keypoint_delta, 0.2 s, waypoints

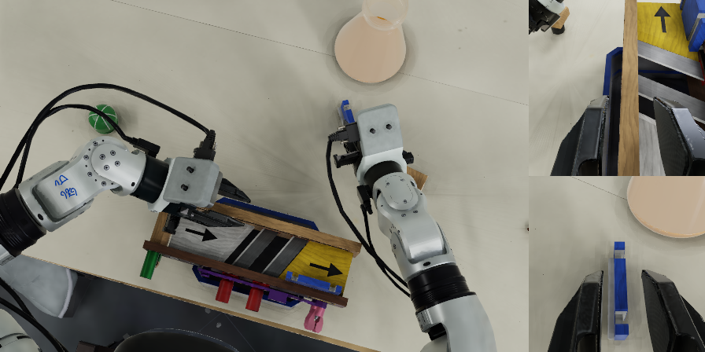R 125 866 300, -21 51 83, 97 0 25, 22. L -31 790 165, 83 50 -23, -27 -1 -96, 25. Camera 918, 0 97 25, 100 0 0

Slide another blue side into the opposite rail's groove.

R497513510504498503496498500 L500499501498502495501501503
